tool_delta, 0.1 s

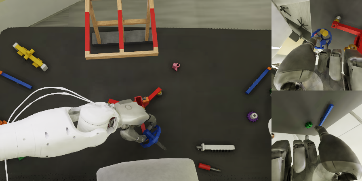R 536 963 314, -8 86 50, -99 0 -17, 39, tips -52 -67 199, -48 -113 199, -28 -73 100, -8 -77 94, 10 -85 84. L 34 872 153, 35 89 -31, 49 11 86, 18, tips -46 80 192, -46 106 191, -28 77 99, -7 79 94, 11 85 83. Camera 1015, 0 95 32, 100 0 0

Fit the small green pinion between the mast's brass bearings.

R500498503501501501503t500499500i500501500m500500500 L500500500500500500482t500500500i500500500r500500500
